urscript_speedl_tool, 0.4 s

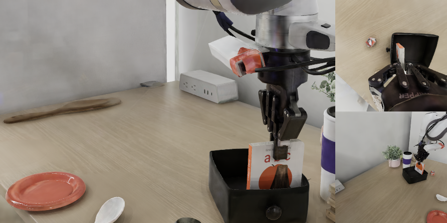R 176 305 713, 1 100 0, -17 0 99, 14. Camera 426, 0 32 95, 100 0 0

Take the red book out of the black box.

speedl(in_tool([-0.002, 0.000, -0.060, 0.00, 0.00, 0.00]), a=5)
rq_move(254)
